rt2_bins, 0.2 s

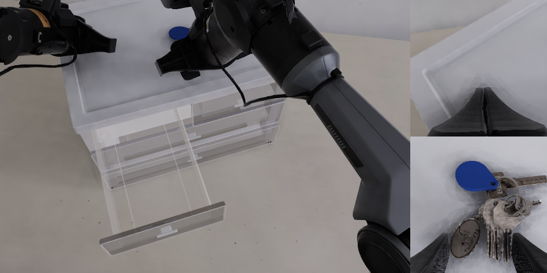R 403 31 250, 40 29 -87, 58 -81 0, 54. L 434 224 243, 69 -11 -72, -16 -99 0, 0. Camera 17 -29 717, 47 7 -88, 14 -99 0

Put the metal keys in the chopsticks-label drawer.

0 94 134 127 126 131 131 155 128 128 128 129 128 128 255
